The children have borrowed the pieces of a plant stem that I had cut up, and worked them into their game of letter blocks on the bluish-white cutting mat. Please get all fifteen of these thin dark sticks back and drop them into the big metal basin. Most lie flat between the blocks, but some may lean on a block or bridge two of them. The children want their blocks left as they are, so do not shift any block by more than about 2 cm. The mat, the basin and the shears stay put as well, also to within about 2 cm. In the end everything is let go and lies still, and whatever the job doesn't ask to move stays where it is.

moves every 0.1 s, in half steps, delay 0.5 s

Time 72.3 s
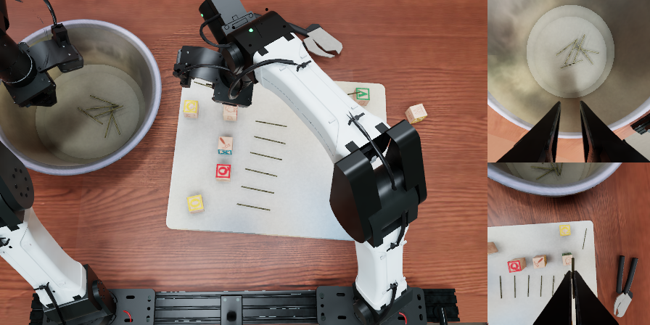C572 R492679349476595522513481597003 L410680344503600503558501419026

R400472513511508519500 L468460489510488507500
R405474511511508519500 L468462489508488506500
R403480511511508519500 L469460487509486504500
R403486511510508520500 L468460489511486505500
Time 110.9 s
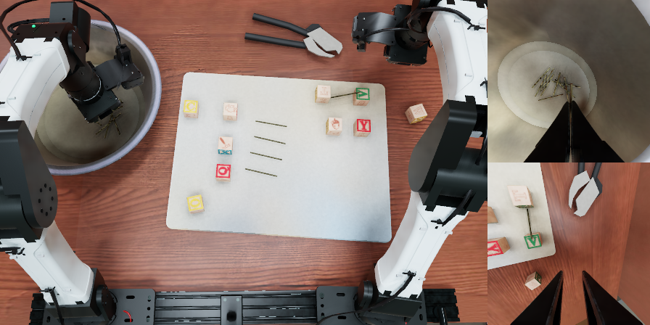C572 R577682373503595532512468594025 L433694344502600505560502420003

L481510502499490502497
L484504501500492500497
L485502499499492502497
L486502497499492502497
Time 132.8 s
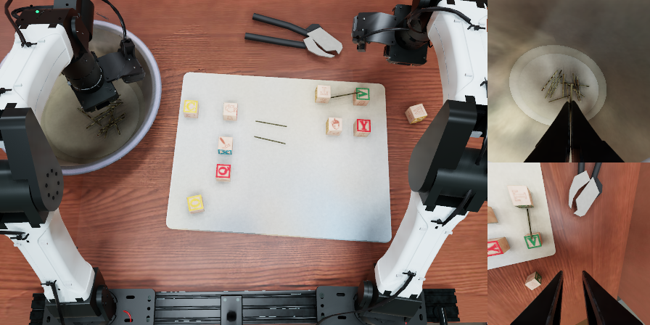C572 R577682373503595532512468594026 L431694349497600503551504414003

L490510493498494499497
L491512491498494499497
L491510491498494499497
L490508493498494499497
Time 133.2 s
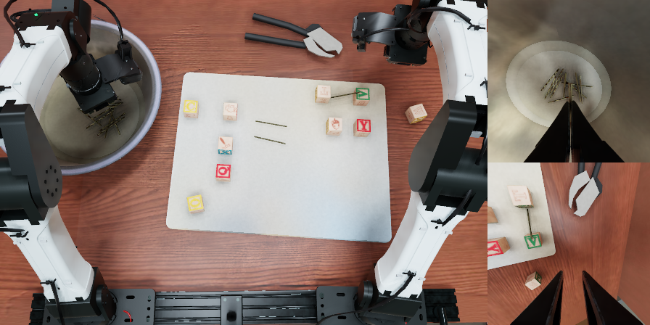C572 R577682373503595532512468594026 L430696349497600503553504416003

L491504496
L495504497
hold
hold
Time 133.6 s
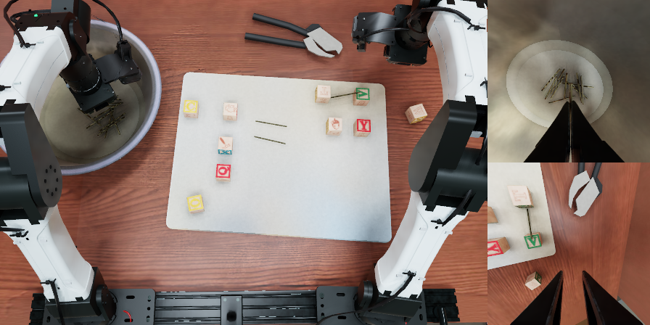C572 R577682373503595532512468594026 L429697349497600503554504416003

hold
hold
L526466511504508497525
L551432518509518495525
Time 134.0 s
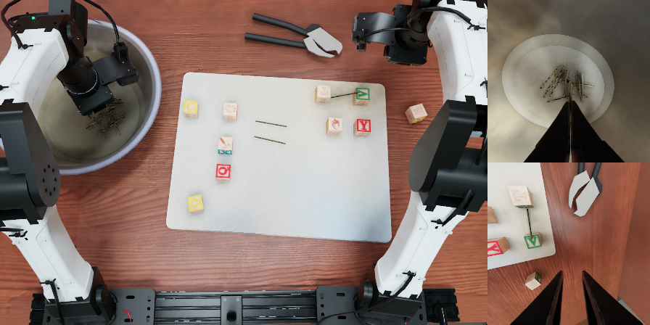C572 R577682373503595532512468594026 L428698348497600502556503417003

L579400516508526493515
L607378514509536491500
L608388506509536491500
L599404502511532492500
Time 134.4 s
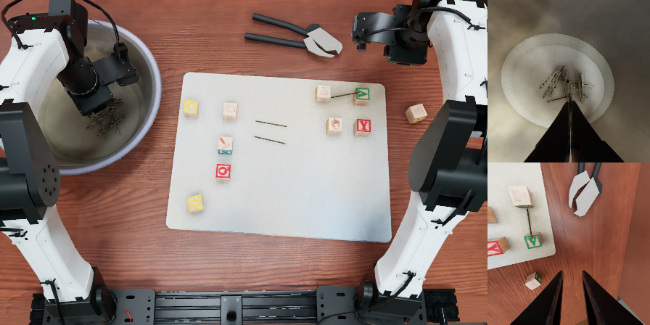C572 R577682373503595532512468594026 L428698348497600502556503417007

L588420494508530493500
L589434490508528493500
L594444490508530493500
L596454485507528495500
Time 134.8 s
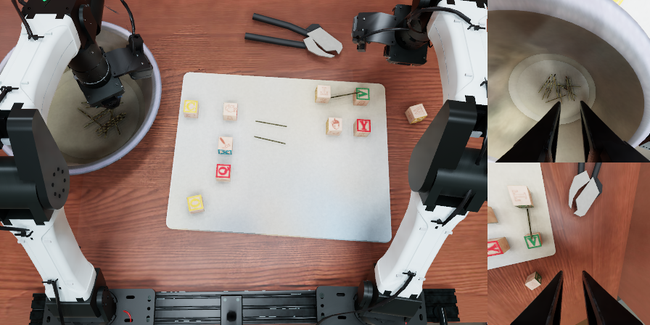C572 R577682373503595532512468594026 L436689347499600499549499413027

L596466485507528495500
L596478485504526495500
L593484483504526495500
L594494486504524497500
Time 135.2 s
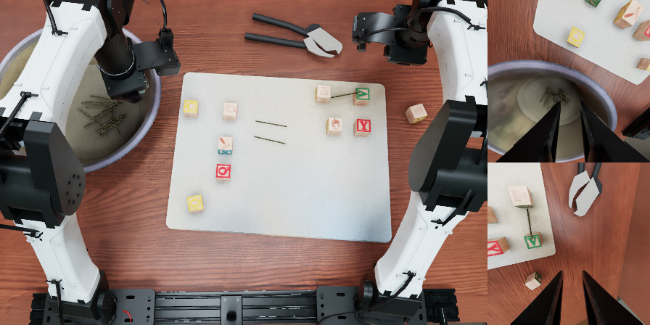C572 R577682373503595532512468594026 L452680346501600498534497406027

L595508489503524499500
L594514490501522498500
L593518492503522499500
L593518497505522498500
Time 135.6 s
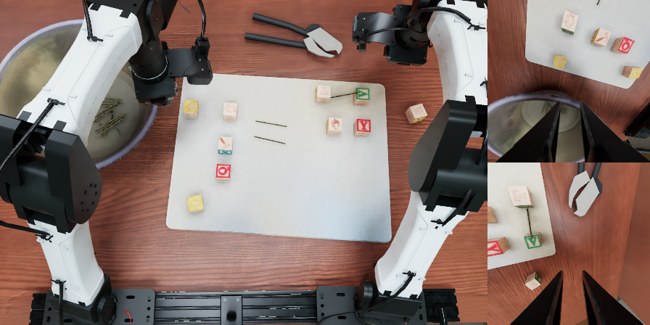C572 R577682373503595532512468594026 L466678343502600498520498402027

L593518497505522498500
L592520494504522500500
L590524493506522501500
L587524491506522501500
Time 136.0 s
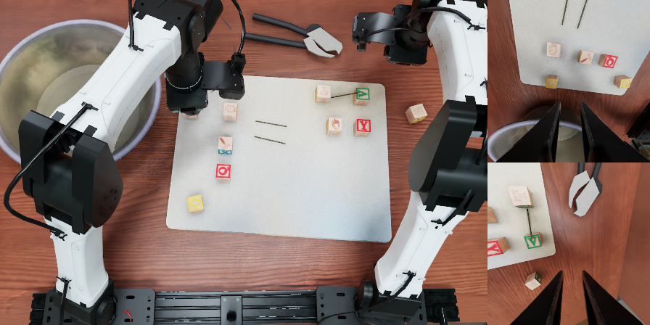C572 R577682373503595532512468594026 L479681339501600497508497400027

L584528492506522501500
L583532494506520501500
L580536495506520501500
L574544494506518501500
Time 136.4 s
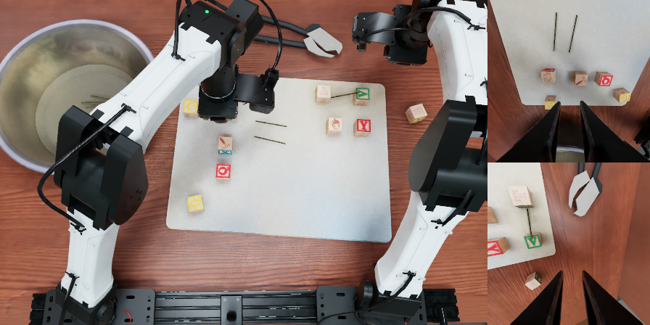C572 R577682373503595532512468594026 L493686337500600496496496400027

L566544497506516501500
L549530500504512500500
L532528502505508498500
L523524507506506496500
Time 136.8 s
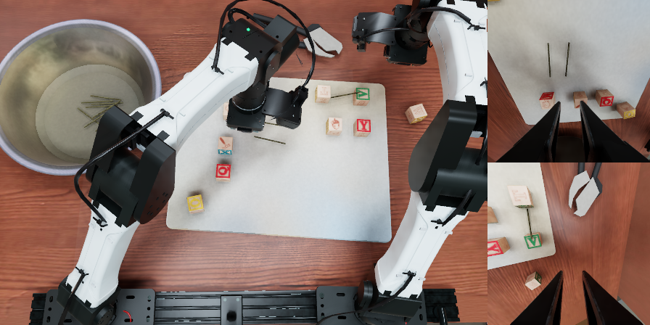C572 R577682373503595532512468594026 L504692336499600497487497401027

L515528501504504500500
L506534492500504504500
L504536491498504504500
L504532491498504504500
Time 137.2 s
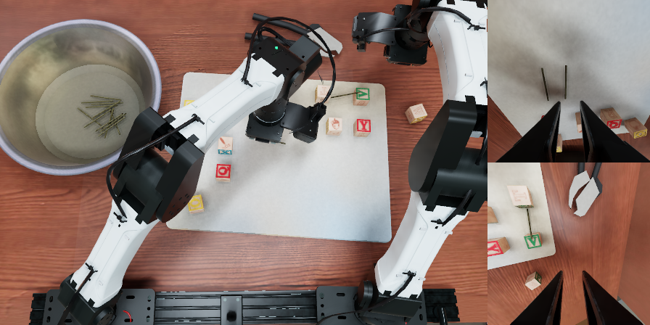C572 R577682373503595532512468594026 L513702334498600497479497402027

L505526489498504504500
L504524491
L508524493
L509524495
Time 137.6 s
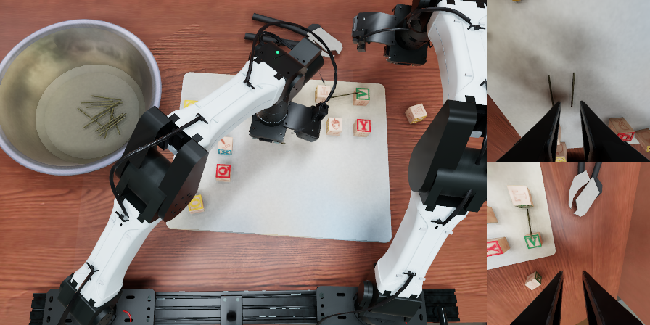C572 R577682373503595532512468594026 L515705336500600500479500402027

L507518495
L509510495
L511504496
L511502496
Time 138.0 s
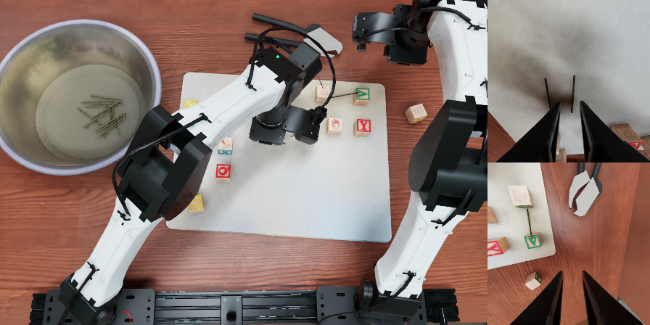C572 R577682373503595532512468594026 L515709336500600500479500402027

L511502496
L511502496
L511502496
L510500498
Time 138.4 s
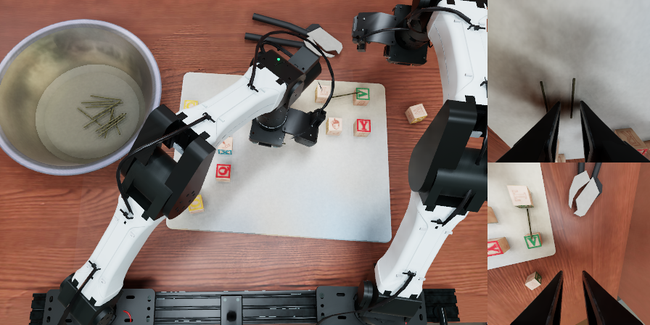C572 R577682373503595532512468594026 L515711336499600499479498402027

L505496503
L505496504
L503496504
L503496504
L501496503
hold
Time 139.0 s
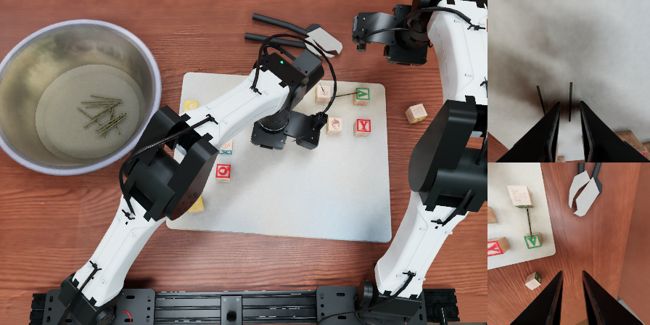C572 R577682373503595532512468594026 L516712335498600499478498402027

hold
hold
L500498500500500500473
L498494499500500500473
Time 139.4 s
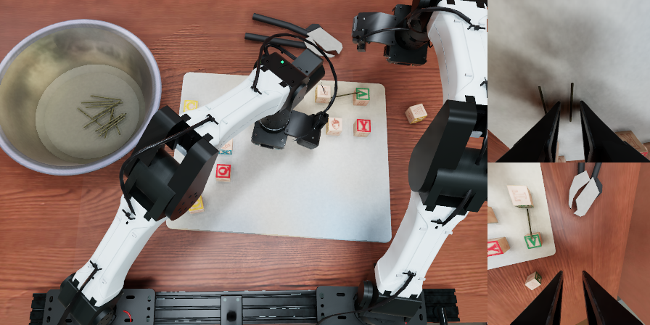C572 R577682373503595532512468594026 L516712335498600499478499402027

L500494500500500500492
L498496499
L507476508504500495500
L516458517508502493500
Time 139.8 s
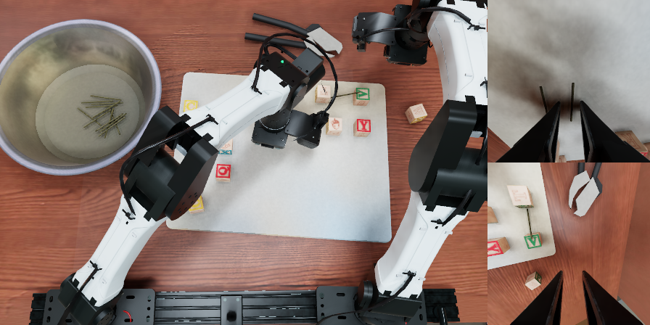C572 R577682373503595532512468594026 L516711335498600499478499402017

L514420516508502493498
L509390509504502495498
L472390502503494499498
L447398508504488497498
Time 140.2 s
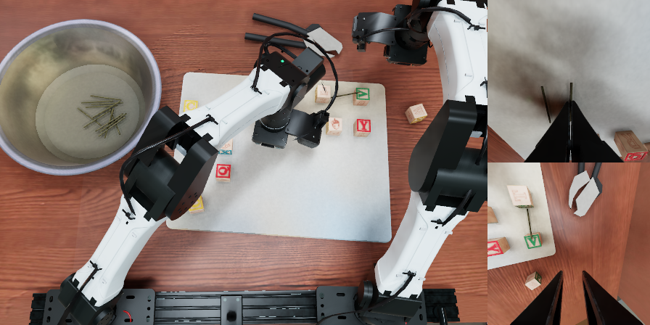C572 R577682373503595532512468594026 L516711336499600500478499402003

L420418503500482500498
L403424506500478500498
L400436504500478500498
L400448500499478502498
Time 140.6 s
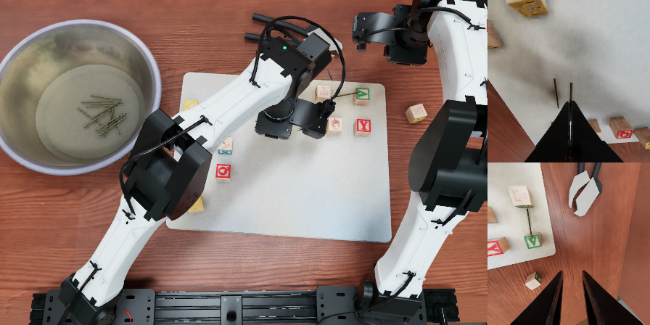C572 R577682373503595532512468594026 L518701338500600502478502403003

L401454498499478502498
L402456499499478502498
L402458501502476501498
L402458501503476499498
